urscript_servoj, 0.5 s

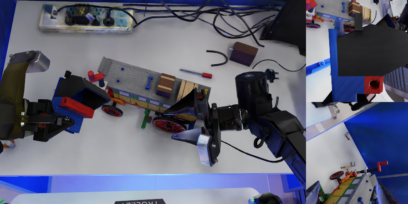R joints 18 63 45 -28 -64 -107, 200 -80 226, 0 95 -32, 47 28 84, 75. L joints -32 69 104 -90 25 -27, 160 126 371, 19 -64 -75, -26 -77 59, 20. Camera -4 10 856, 38 -7 -92, -4 -100 6
servoj([0.3067, 1.1033, 0.7895, -0.4880, -1.1225, -1.8747]) # right
rq_move(36) # right
servoj([-0.5557, 1.2009, 1.8171, -1.5703, 0.4386, -0.4767]) # left
rq_move(197) # left

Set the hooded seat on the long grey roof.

servoj([0.3067, 1.1029, 0.7884, -0.4866, -1.1225, -1.8740]) # right
rq_move(34) # right
servoj([-0.6253, 1.1554, 1.7596, -1.6146, 0.6109, -0.3960]) # left
rq_move(255) # left
